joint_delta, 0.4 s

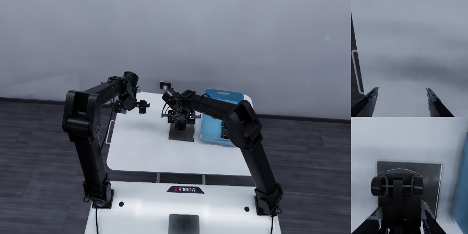R joints 46 130 102 -49 12 45, 362 20 77, 26 0 -97, -1 -100 0, 49. L joints -10 109 75 -44 -2 -9, 385 246 103, 17 0 -99, 0 -100 0, 61. Camera -169 36 938, 54 1 -84, 4 -100 1

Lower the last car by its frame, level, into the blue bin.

R432384392496490459486 L500500500500500500499
